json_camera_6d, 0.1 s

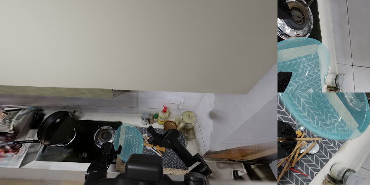R 95 418 1277, -31 28 91, 74 -52 42, 6. L -208 428 1217, 13 -24 96, 98 17 -8, 105. Camera 1390, 2 -65 -76
{"right": {"position": [0.095, 0.418, 1.277], "rotation": [-0.593, -0.804, 0.046, 0.743, -0.524, 0.416], "gripper": 0.006}, "left": {"position": [-0.208, 0.428, 1.217], "rotation": [0.148, -0.954, -0.262, 0.981, 0.175, -0.084], "gripper": 0.105}}

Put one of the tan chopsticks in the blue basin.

{"right": {"position": [0.100, 0.415, 1.280], "rotation": [-0.599, -0.799, 0.049, 0.743, -0.532, 0.406], "gripper": 0.000}, "left": {"position": [-0.208, 0.428, 1.217], "rotation": [0.148, -0.954, -0.262, 0.981, 0.175, -0.084], "gripper": 0.105}}
